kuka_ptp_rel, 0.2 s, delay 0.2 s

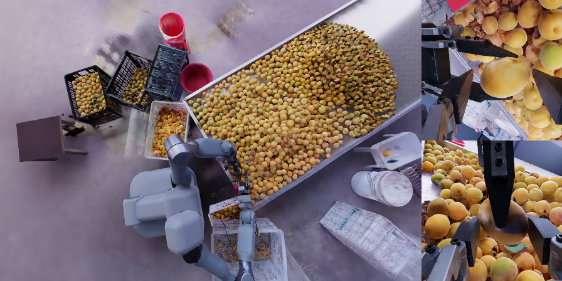R joints -151 -49 99 110 54 12 -8, 410 167 150, 11 97 -23, 89 0 45, 45. L joints 72 62 -15 -125 27 -17 -30, 403 170 153, 36 -60 -72, 22 80 -56, 62. Camera 197 291 1417, 3 11 -99, 98 -18 1

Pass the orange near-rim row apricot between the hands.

R: PTP_REL {A1 2.65, A2 7.14, A3 -0.68, A4 5.27, A5 1.43, A6 -3.22, A7 -0.97}
R: GRIP(40.7)
L: PTP_REL {A1 -5.25, A2 5.19, A3 3.28, A4 -1.69, A5 -0.69, A6 -4.51, A7 2.49}
L: GRIP(62.1)
